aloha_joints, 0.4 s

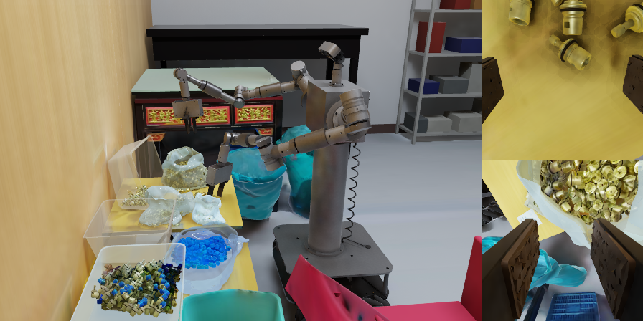R joints 157 -67 -92 -53 46 125 -50, 587 -381 285, -12 6 -99, 90 -41 -13, 32. L joints 11 113 -20 -45 -58 73 -43, 486 -75 46, 21 0 -98, -59 -80 -13, 78. Camera 552 1775 902, -10 -93 -34, -99 10 0
[0.195, 1.970, -0.347, -0.787, -1.019, 1.275, -0.744, 1.00, 2.747, -1.167, -1.598, -0.929, 0.798, 2.187, -0.874, 0.41]

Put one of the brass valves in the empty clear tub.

[0.161, 2.043, -0.343, -0.630, -1.083, 1.262, -0.709, 1.00, 2.765, -1.170, -1.608, -0.903, 0.788, 2.186, -0.877, 0.39]
